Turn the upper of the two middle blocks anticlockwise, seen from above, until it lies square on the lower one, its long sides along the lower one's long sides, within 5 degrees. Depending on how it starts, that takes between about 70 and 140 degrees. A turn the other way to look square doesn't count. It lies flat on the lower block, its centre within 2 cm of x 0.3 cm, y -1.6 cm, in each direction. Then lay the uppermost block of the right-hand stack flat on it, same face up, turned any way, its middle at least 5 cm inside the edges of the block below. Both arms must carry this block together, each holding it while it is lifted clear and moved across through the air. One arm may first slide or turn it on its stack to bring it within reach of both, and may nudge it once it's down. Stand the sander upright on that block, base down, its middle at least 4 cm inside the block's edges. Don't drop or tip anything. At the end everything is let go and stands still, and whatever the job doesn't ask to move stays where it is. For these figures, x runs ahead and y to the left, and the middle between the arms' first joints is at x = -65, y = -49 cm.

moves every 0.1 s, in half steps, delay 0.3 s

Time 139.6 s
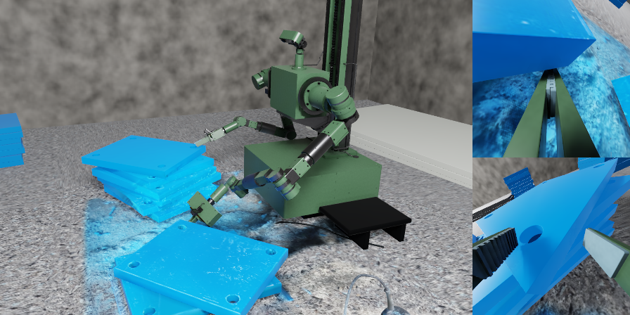C520 R442684797413537467478531593086e580683850 L442732648431565470438467571000e538653608

L476490472497492503500
L476490472497492501500
L476490472497494501500
L476490472497492503500
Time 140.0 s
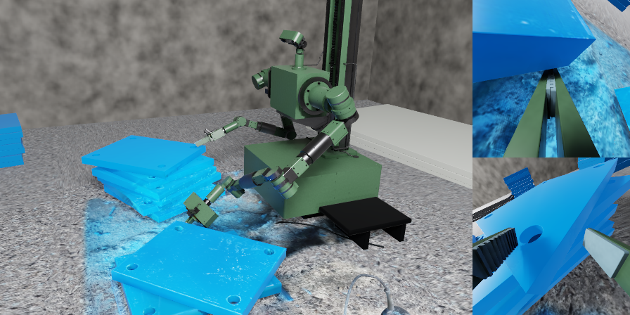C520 R442684797413537467478531593086e580683850 L438732645432565467435467568000e536653609

L476492472497492503500
L478492473496494501500
L479490471496494501500
L477490470497492501500
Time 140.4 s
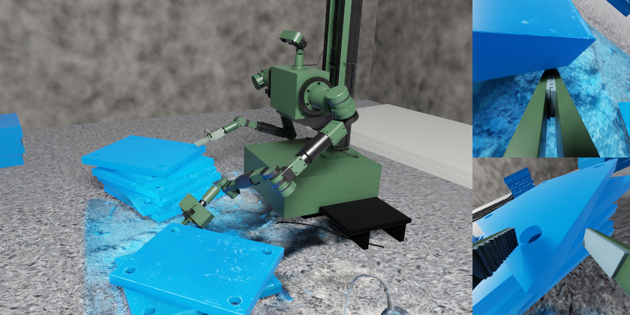C520 R442684797413537467478531593086e580683850 L433732641433565464432466565000e535652611

L479490471497492501500
L479490471497492501500
L477490470497492503500
L481492472495494502500
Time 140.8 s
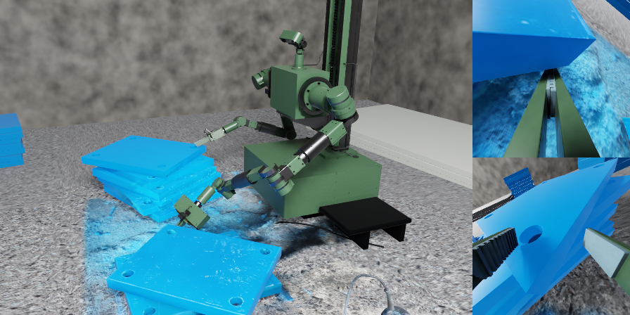C520 R442684797413537467478531593086e580683850 L429732637435565461429467562000e533651613

L500500500500500500500
L500500500500500500500
L498492489
L503496499
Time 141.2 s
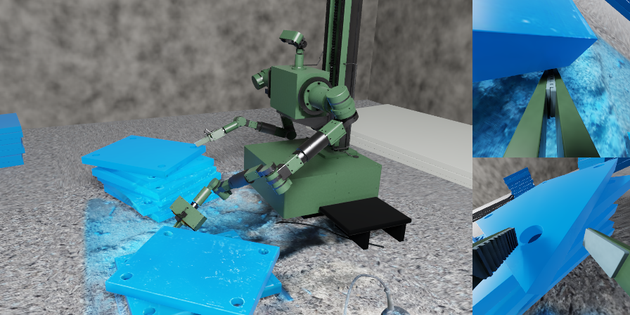C520 R442684797413537467478531593086e580683850 L427732635436565460428467561000e532651615

L501496496
L504498501
L507498509
L511498517
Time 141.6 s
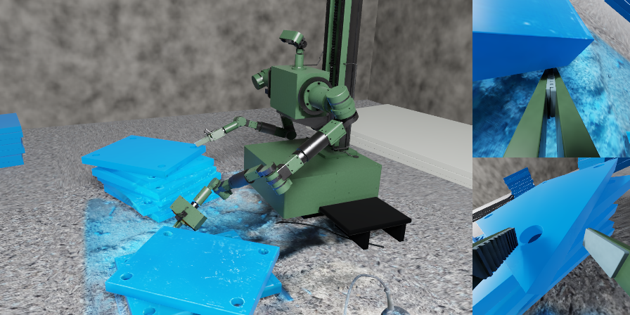C520 R442684797413537467478531593086e580683850 L427732635436565459428467561000e532651615

L513498522
L512498519
L509490516
L509480516
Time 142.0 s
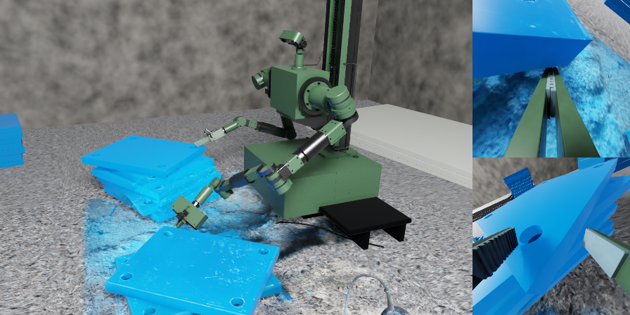C520 R442684797413537467478531593086e580683850 L429731636436564457427467560000e532651615

L508476514
L506476513
L506476513
L505474508
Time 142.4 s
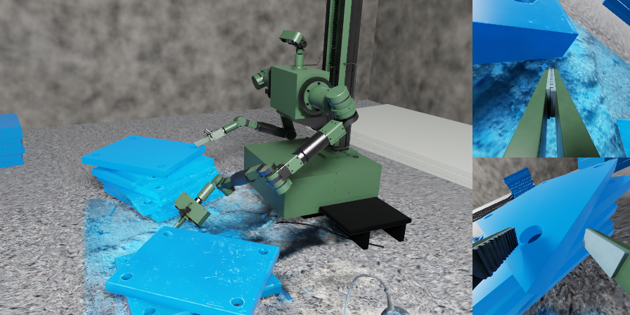C520 R442684797413537467478531593086e580683850 L431728640436564458428467561000e532651615

L503472503
L499472502
L501472503
L501472503
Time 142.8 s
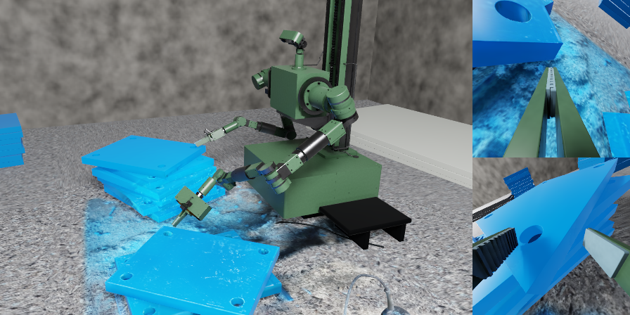C520 R442684797413537467478531593086e580683850 L432722642435563458428467561000e531649614

L502470501
L500474500
L500486500
hold
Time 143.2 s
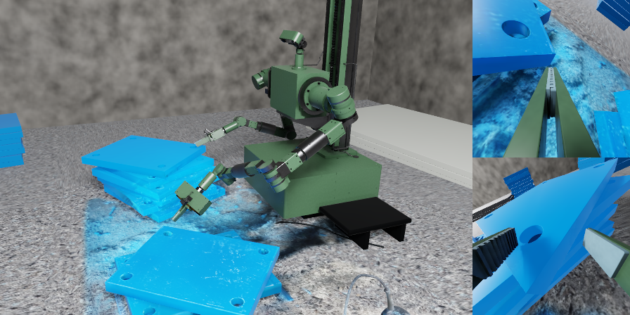C520 R442684797413537467478531593086e580683850 L432716643435563458428467561000e530647612

hold
hold
L496512499
L495524496
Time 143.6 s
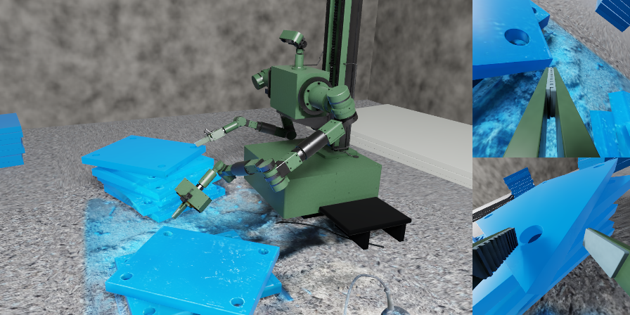C520 R442684797413537467478531593086e580683850 L432715643435563458428467561000e530646612

L495528496
L497528497
L496522499
L497522497
L497526497499500502500
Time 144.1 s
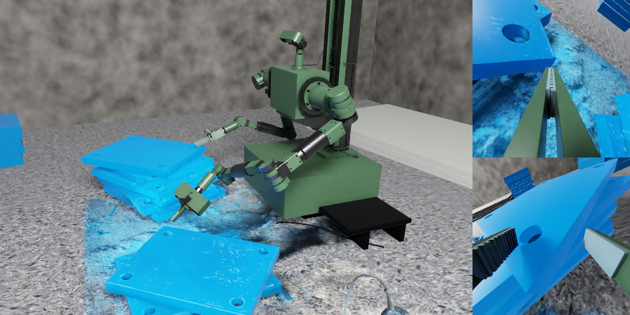C520 R442684797413537467478531593086e580683850 L431719641436564457427467560000e530647613

L497528497
L496528499
L496520499
L495522496
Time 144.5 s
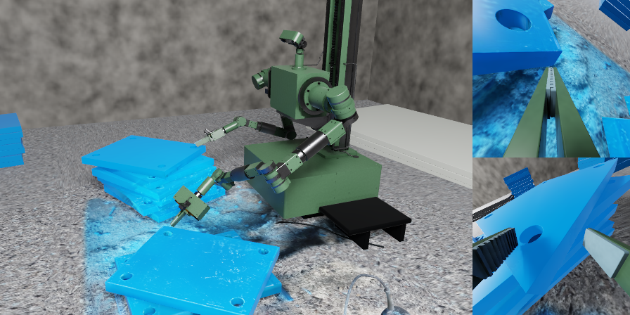C520 R442684797413537467478531593086e580683850 L430723640435563457427467560000e531649614

L495526496498498499500
L497528497
L496528499
L496522499
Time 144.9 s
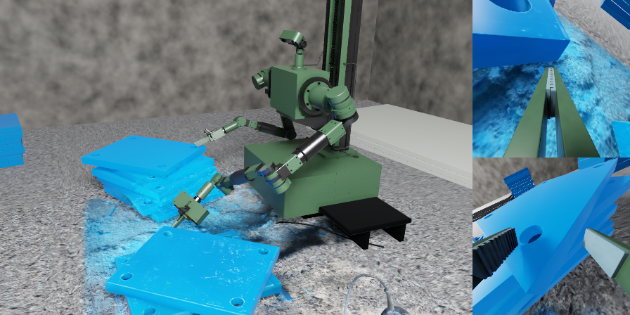C520 R442684797413537467478531593086e580683850 L429729639436563456427467560000e531651617

L495510490
L493502478
L490500475
L492494476
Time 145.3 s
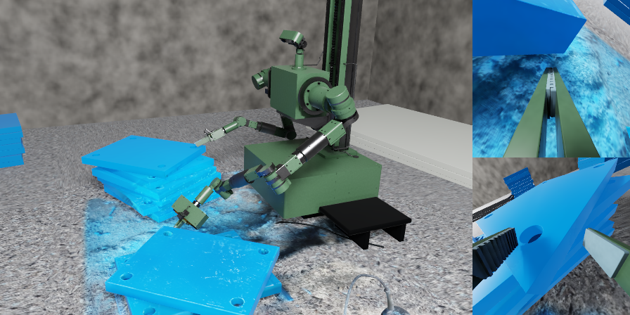C520 R442684797413537467478531593086e580683850 L428733639436563456427467560000e531653619

L492486480
L494484483
L495486485
L496488488
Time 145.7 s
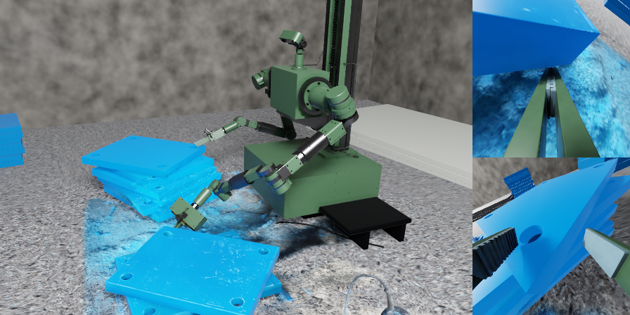C520 R442684797413537467478531593086e580683850 L427733634436563456427468560000e532652617

L497486486
L495484485
L495484485
L493486485
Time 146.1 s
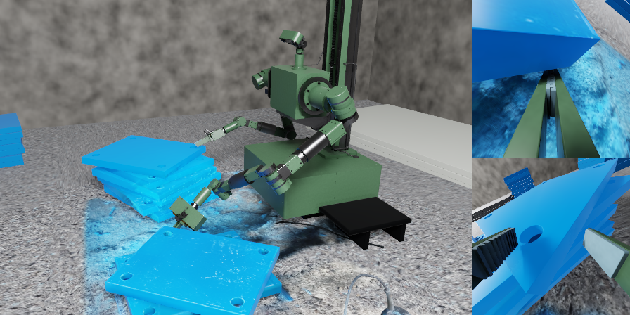C520 R442684797413537467478531593086e580683850 L427733634436565459427467560000e532651615

L491488484
L488492481497496503500
L486492476497494503500
L482490472497494501500
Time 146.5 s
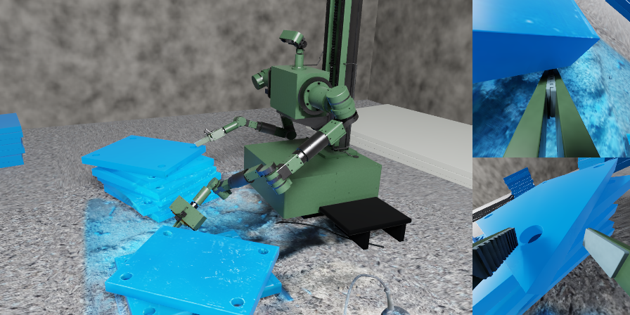C520 R442684797413537467478531593086e580683850 L427732634436565459428467560000e531650615

L481492470496492501500
L479490469496492501500
L479492469497492501500
L480492467497492501500
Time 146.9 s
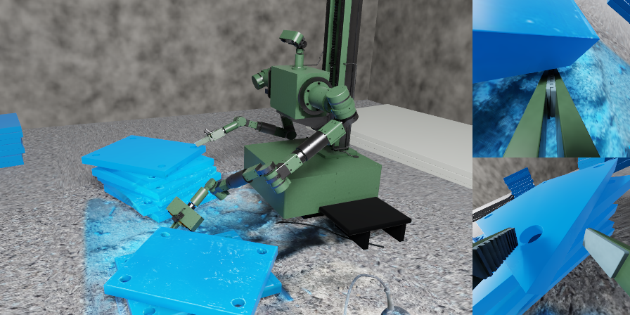C520 R442684797413537467478531593086e580683850 L423732630437565457426467558000e530650616

L480490467497492501500
L480490467497492501500
L480492467496492501500
L482492468496492501500
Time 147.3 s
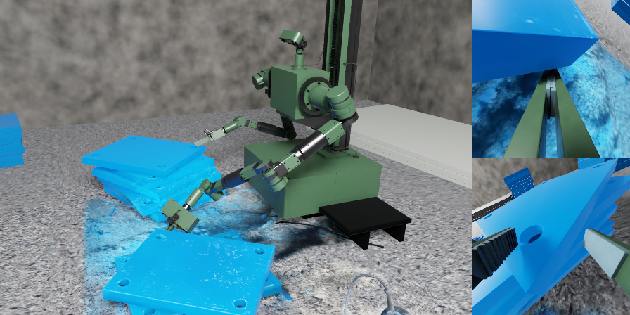C520 R442684797413537467478531593086e580683850 L419732626439565454423466554000e528649620

L482492468497492501500
L482492468497494501500
L484492469496494501500
L484492469496492501500
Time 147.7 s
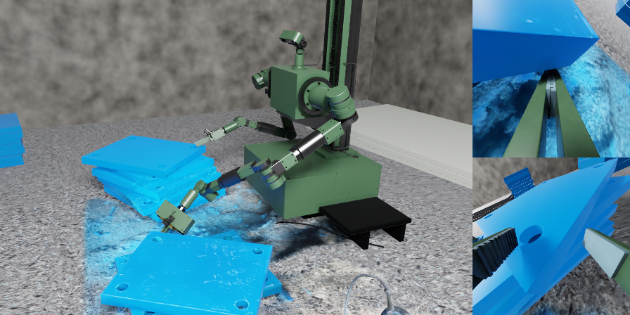C520 R442684797413537467478531593086e580683850 L416732621442565451420466550000e526649624

L484492469497492501500
L486492469497494501500
L488492474498494499500
L492492480
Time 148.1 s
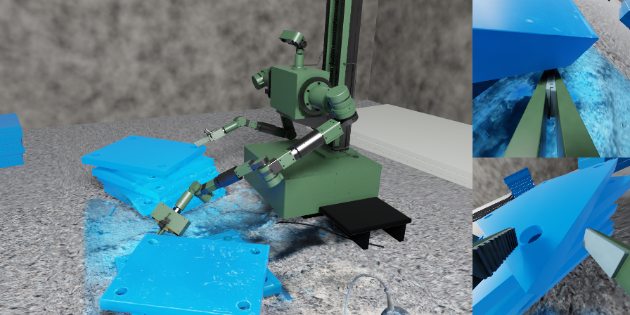C520 R442684797413537467478531593086e580683850 L412731616443564448419466547000e525649628

L495492485
L497496490
L499500497
L502506507
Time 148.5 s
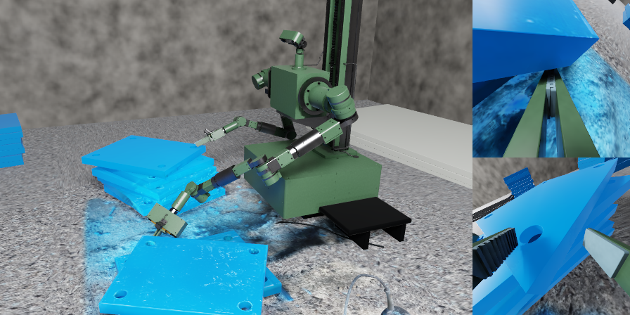C520 R442684797413537467478531593086e580683850 L410731613445565447417466545000e524649632

L502512511
L501508509
L500500500500500500500
L500500500500500500500
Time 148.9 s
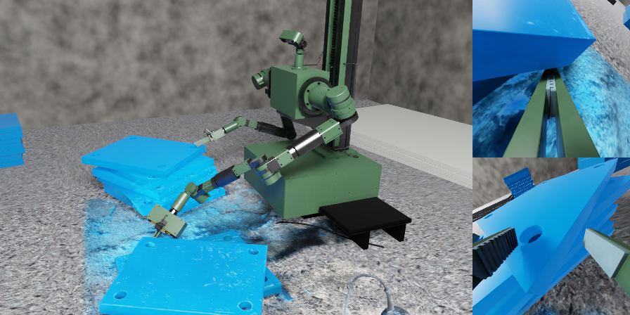C520 R442684797413537467478531593086e580683850 L410732613445564446417466545000e524650635

hold
hold
hold
L502500507
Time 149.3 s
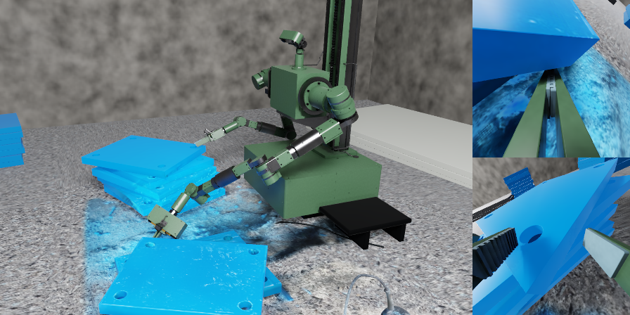C520 R442684797413537467478531593086e580683850 L410732613445564446417467544000e524650635

L505502515
L507500522
L509500527
L509498522
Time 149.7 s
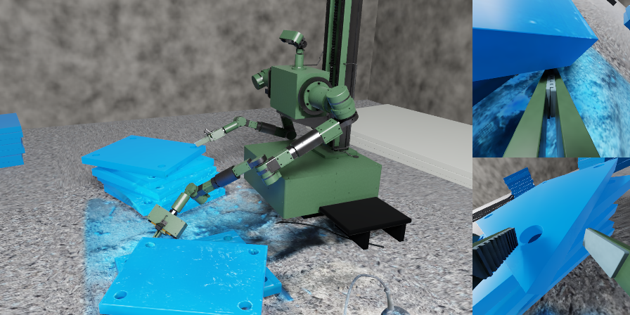C520 R442684797413537467478531593086e580683850 L411732614445563445417467544000e524650635

L506490517
L505480515
L503474514
L504476512
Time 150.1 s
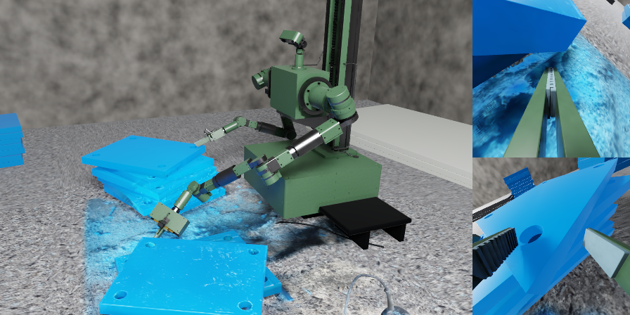C520 R442684797413537467478531593086e580683850 L413732619445564445417467545000e524649634

L504476512
L503474510
L501472504
L499472502
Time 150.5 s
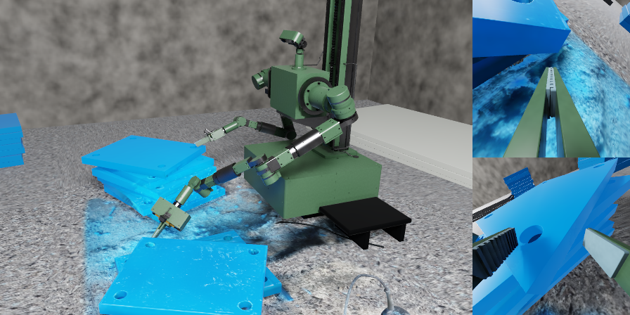C520 R442684797413537467478531593086e580683850 L414727622445564445417467545000e523647630

L499470502
L501470503
L502472501
L500476500
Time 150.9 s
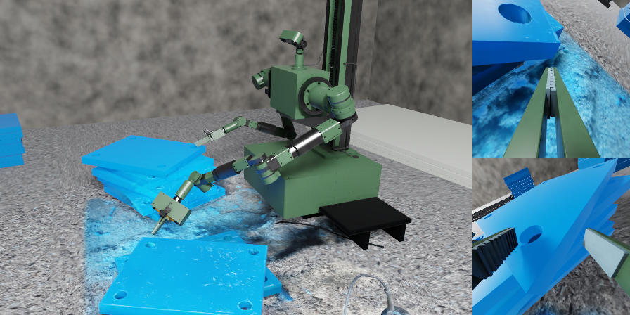C520 R442684797413537467478531593086e580683850 L414721623445563445417467545000e523645627

L500486500
L500496500
hold
hold
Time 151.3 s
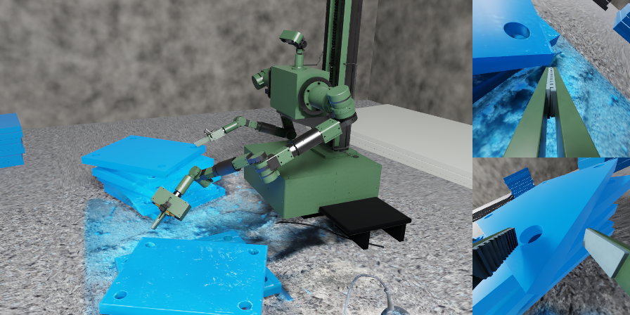C520 R442684797413537467478531593086e580683850 L414716623445563445417467545000e522642624

L506490500500500500514
L511480500500500500506
L523462496
L532446495
L544424491500500500510
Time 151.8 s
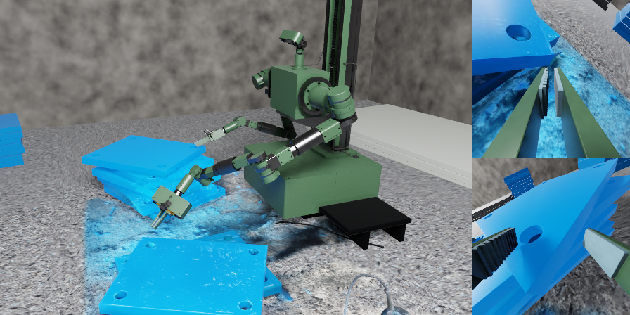C520 R442684797413537467478531593086e580683850 L415714623445564445417467545007e523641621

L553412490500500500510
L558420476498500499511
L562432470496502499507
L568454455482516491508
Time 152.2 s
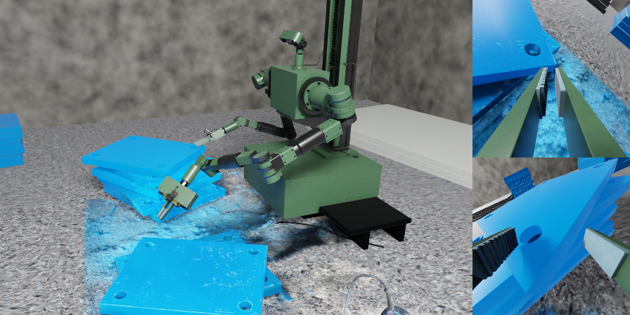C520 R442684797413537467478531593086e580683850 L424700623446564446417467545014e526636609

L572470443469528486506
L577486430465530485508
L580496423466530483506
L581500419466532483507
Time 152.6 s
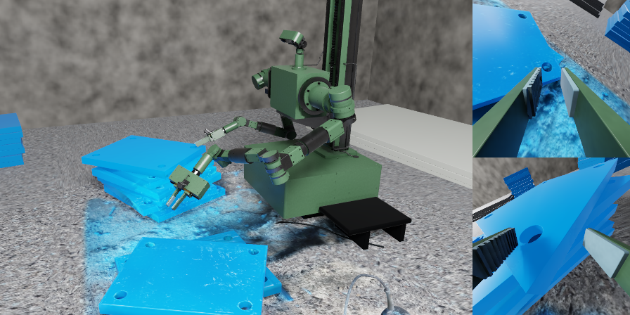C520 R442684797413537467478531593086e580683850 L438688614442560444422478558026e535631593

L580500421466532483506
L580500421464530482508
L582498421464530482506
L582498421466532483507
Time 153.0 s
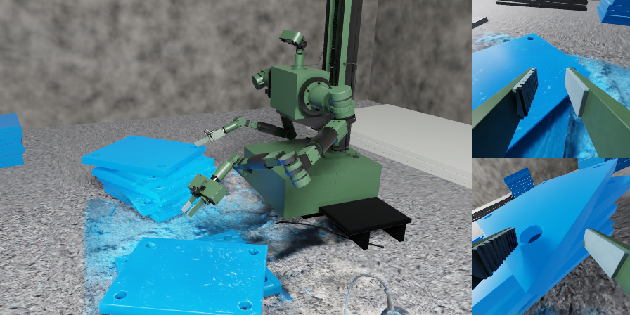C520 R442684797413537467478531593086e580683850 L455688599436553444437505577037e551626576

L582500421466532483506
L580500421466530483508
L582500421466530483506
L582498421466530483507
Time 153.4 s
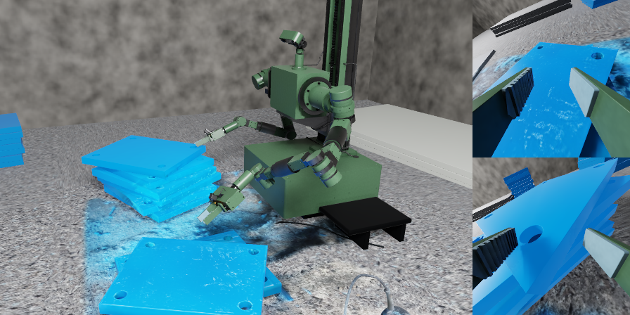C520 R442684797413537467478531593086e580683850 L472688583429547448460534585048e572619563

L582498421466530483506
L582500421466532483508
L584500422466532483506
L582504417465530485507
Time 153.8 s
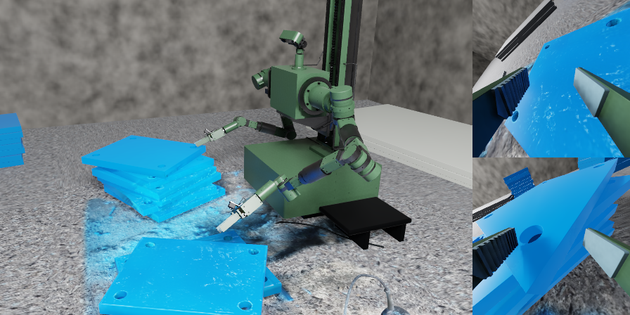C520 R442684797413537467478531593086e580683850 L489688567423544453486559579059e599613556

L576508415465528485505
L570514413468522488500
L565516411471516492500
L561522409470514493505
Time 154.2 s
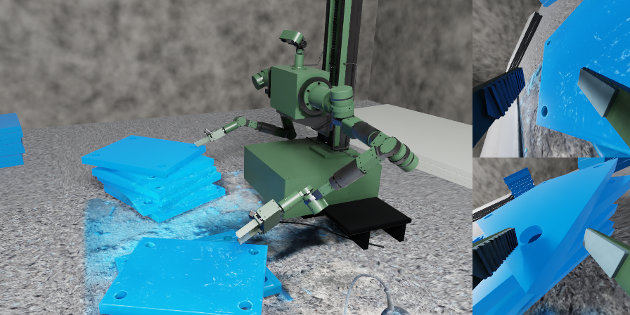C520 R442684797413537467478531593086e580683850 L505688552418542462511578562070e625607557

L558524406470514493505
L557526408469516493500
L557526408469516493500
L551532414470516493505
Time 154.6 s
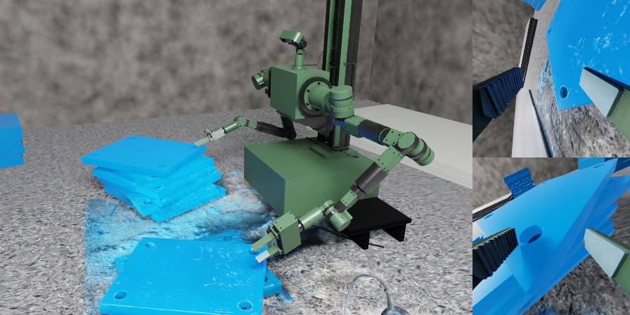C520 R442684797413537467478531593086e580683850 L517692533415538463521588542075e636605560

L545536418470516493505
L529552438479514494500
L516564450487508495500
L500568472492504497500
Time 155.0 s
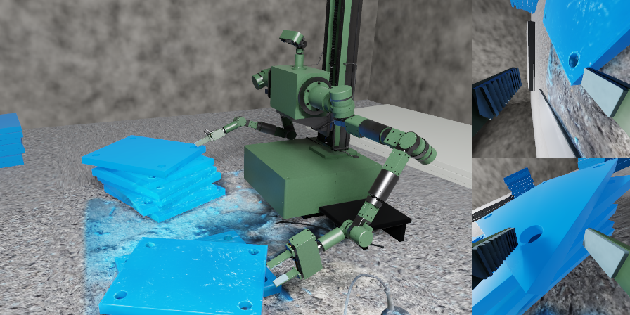C520 R442684797413537467478531593086e580683850 L528698513413534464528594519080e634606560

L490568488
L490552498
L493536502
L496518501
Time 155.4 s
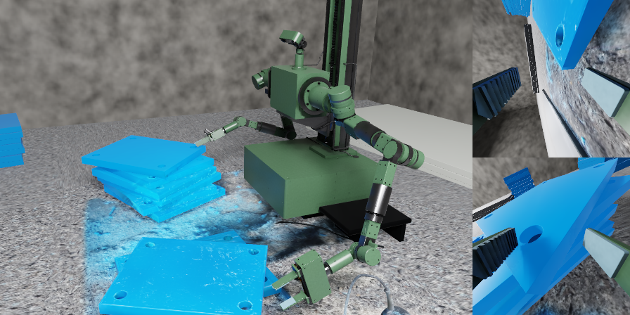C520 R442684797413537467478531593086e580683850 L530711505412533465531594511080e622612557

L500506500
hold
hold
L489506500
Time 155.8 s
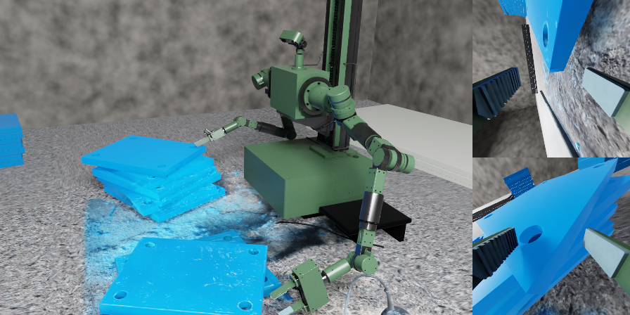C520 R442684797413537467478531593086e580683850 L529716506412533465532594511080e616616557

L479512499
L475516499
L479512499
L482512498
L481514493
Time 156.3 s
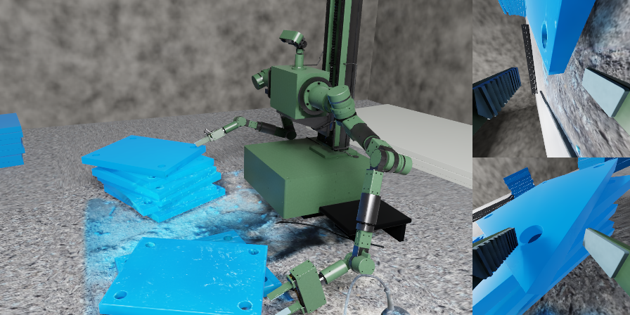C520 R442684797413537467478531593086e580683850 L525717505412533465531594511080e613618557

L479516494
L481514495
L485510494
L485508494
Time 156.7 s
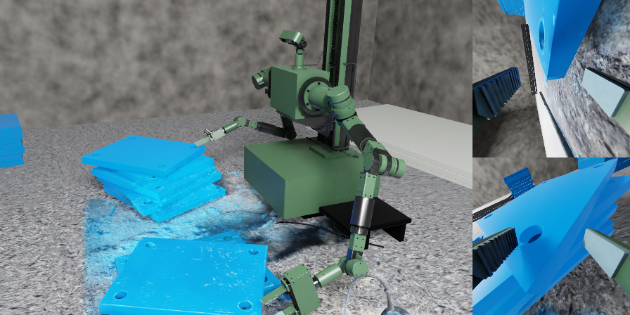C520 R442684797413537467478531593086e580683850 L521720504412533465531594511080e608620557

L485508494
L487506495
L486506497
L488506498
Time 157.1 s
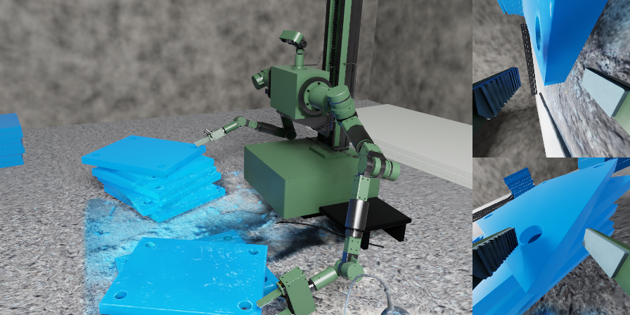C520 R442684797413537467478531593086e580683850 L518721503412533465531594511080e605623558

L491504497
L491504497
L491504497
L494502498
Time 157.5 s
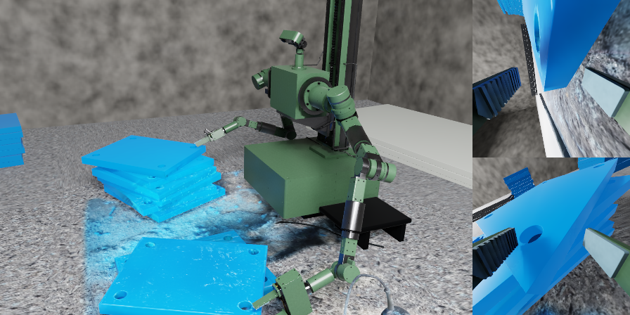C520 R442684797413537467478531593086e580683850 L516722502412533466531595511080e602624558

L496502499
L494504498
L492504497
L492504497
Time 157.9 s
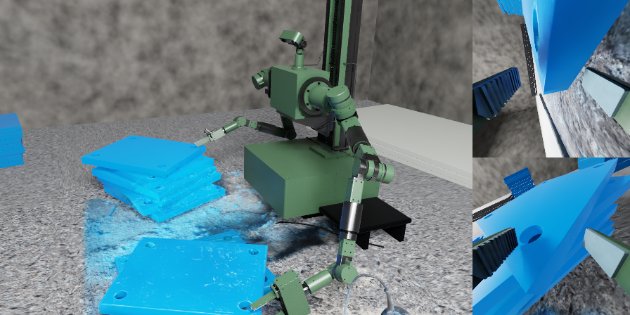C520 R442684797413537467478531593086e580683850 L514723501412533466531595511080e600625558

L492504497
L492504497
L492504497
L492504497
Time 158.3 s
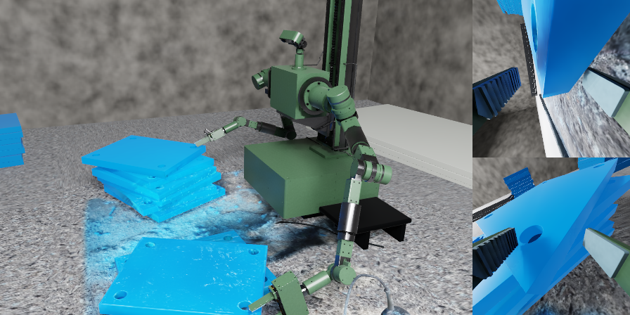C520 R442684797413537467478531593086e580683850 L512723501412533466531595511080e599626559

L494504498
L496502499502502501460
L500500500502502501460
L500500500500500500460
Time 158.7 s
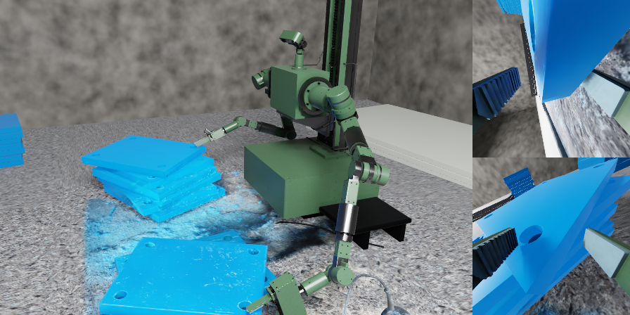C520 R442684797413537467478531593086e580683850 L511724500412533466531595511080e597627559

L500500500500500500460
L500500500500500500460
L500500500500500500460
hold
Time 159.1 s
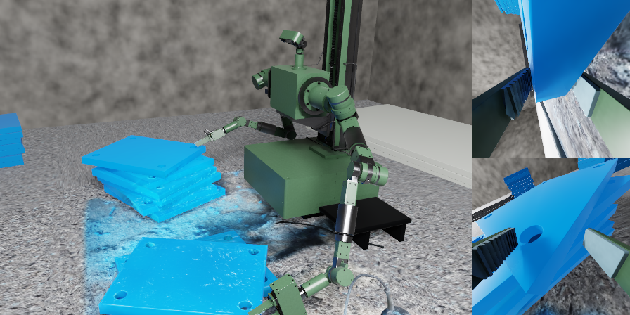C520 R442684797413537467478531593086e580683850 L511725500412534466532594511048e597628559

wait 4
L500498500
L500496500
L500496500
L498494499
L498494499
L498492499
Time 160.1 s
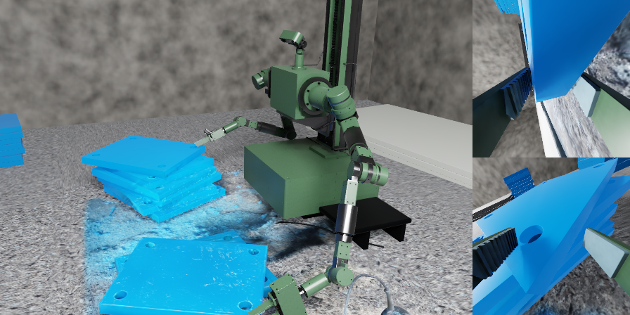C520 R442684797413537467478531593086e580683850 L511725500412534466532594511048e597627559

L498492499
L498492499
L497490501
L498490499
